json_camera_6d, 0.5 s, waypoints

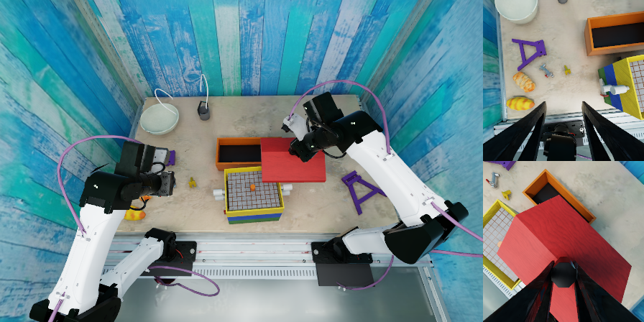R 169 -39 708, -31 15 94, 72 -62 33, 24. L -235 61 680, 8 2 100, 99 8 -8, 51. Camera 852, -2 -49 -87
{"right": {"position": [0.169, -0.039, 0.708], "rotation": [-0.628, -0.774, -0.082, 0.716, -0.615, 0.330], "gripper": 0.024}, "left": {"position": [-0.235, 0.061, 0.680], "rotation": [0.081, -0.997, 0.016, 0.994, 0.080, -0.077], "gripper": 0.051}}

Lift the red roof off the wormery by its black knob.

{"right": {"position": [0.347, -0.128, 0.756], "rotation": [-0.637, -0.761, -0.120, 0.695, -0.635, 0.337], "gripper": 0.000}, "left": {"position": [-0.235, 0.061, 0.680], "rotation": [0.081, -0.997, 0.017, 0.994, 0.080, -0.077], "gripper": 0.050}}
